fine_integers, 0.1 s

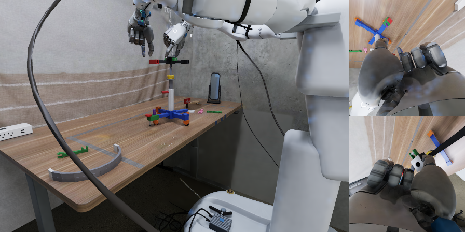R 566 9 358, 49 -12 -86, -27 -96 -2, 32, tips -50 -141 234, -48 -183 234, -20 -142 134, 1 -143 131, 21 -149 123. L 565 207 366, 0 0 -100, 96 -27 0, 34, tips -67 144 219, -67 189 220, -32 149 122, -11 151 120, 9 157 112. Camera -16 916 329, 50 -82 -27, -85 -52 0
56575,853,35806,29496,-4163,8017,3204,-5033,-14135,23379,-4775,-18271,23418,-1993,-14228,13415,115,-14290,13078,2089,-14872,12350,56537,20687,36634,-25025,-18978,57,3427,-6681,14366,21925,-6670,18912,22023,-3163,14884,12224,-1066,15058,11974,904,15655,11243

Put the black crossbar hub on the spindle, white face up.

56495,780,35091,29498,-4161,7999,0,-5035,-14130,23381,-4776,-18278,23420,-1993,-14228,13415,115,-14290,13077,2089,-14872,12349,56543,20686,36639,-25021,-18972,71,3300,-6692,14356,21927,-6677,18930,22026,-3163,14884,12224,-1066,15059,11973,904,15655,11242
